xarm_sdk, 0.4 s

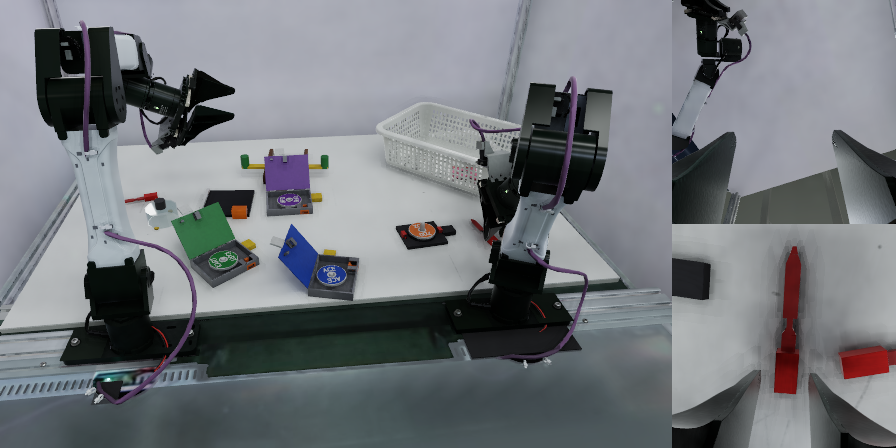R 212 -365 30, 55 13 -82, 20 -98 -1, 36. L 374 161 255, 16 -89 -43, 93 0 36, 72. Camera -575 52 607, 82 -9 -56, -11 -99 0
right.set_servo_cartesian([212.2, -364.5, 29.7, -179.0, -34.6, 11.3])
right.set_gripper_position(335)
left.set_servo_cartesian([373.5, 160.8, 254.8, 140.2, 56.3, 55.3])
left.set_gripper_position(671)

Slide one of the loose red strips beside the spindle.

right.set_servo_cartesian([213.3, -365.3, 18.5, -180.1, -35.3, 12.0])
right.set_gripper_position(331)
left.set_servo_cartesian([373.5, 160.8, 254.9, 140.0, 56.3, 55.1])
left.set_gripper_position(676)
